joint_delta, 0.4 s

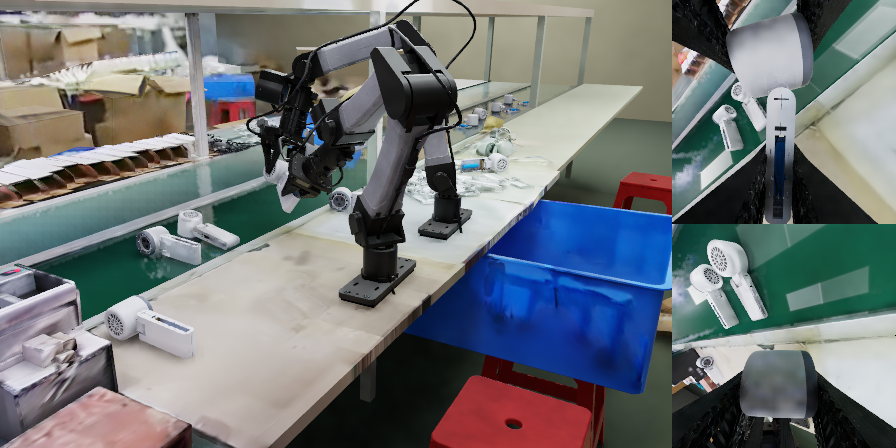R joints 21 102 84 -57 -19 44, 339 7 135, 11 39 -91, -33 -85 -40, 54. L joints -35 61 28 -11 -22 22, 277 62 105, 75 -9 -65, -52 -69 -50, 20. Camera -411 1085 460, 46 -83 -33, -87 -49 0

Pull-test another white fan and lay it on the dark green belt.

R508517533484501507460 L498499500499499501480
